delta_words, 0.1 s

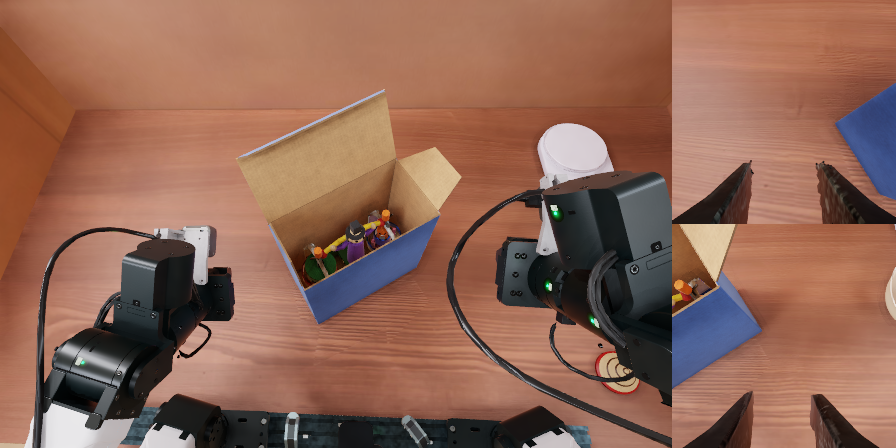R 202 432 162, -1 84 54, 100 6 -6, 32. L -212 543 184, 1 77 64, 100 0 -2, 35. Camera 752, -4 90 44, 100 4 0

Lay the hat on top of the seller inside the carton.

R right 71 near 27 tipnear 3 cw 16 tipleft 2 open 10 L right 0 open 1
